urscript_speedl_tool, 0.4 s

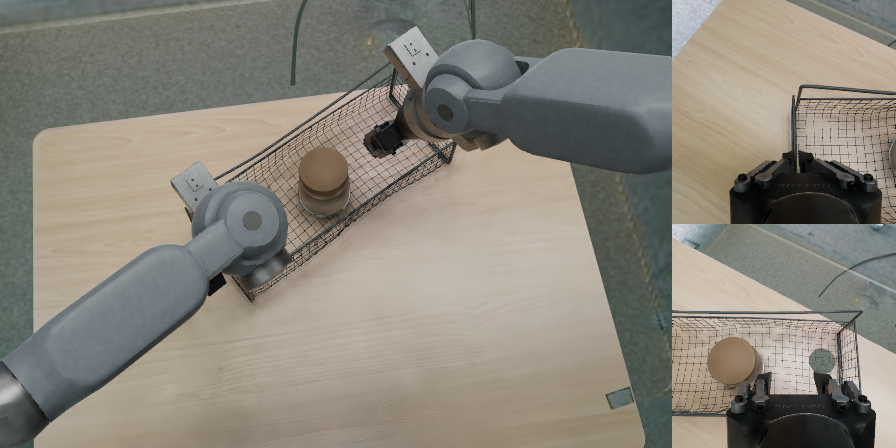R 65 994 523, -24 92 31, 78 0 62, 51. L -161 1050 383, -22 93 29, 79 -1 61, 6. Camera 1117, 0 93 37, 100 0 0

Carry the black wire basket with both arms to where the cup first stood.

speedl(in_tool([0.000, 0.142, 0.010, 0.01, -0.07, 0.00]), a=5) # right
rq_move(130) # right
speedl(in_tool([0.000, 0.000, 0.000, 0.00, 0.00, 0.00]), a=5) # left
rq_move(255) # left
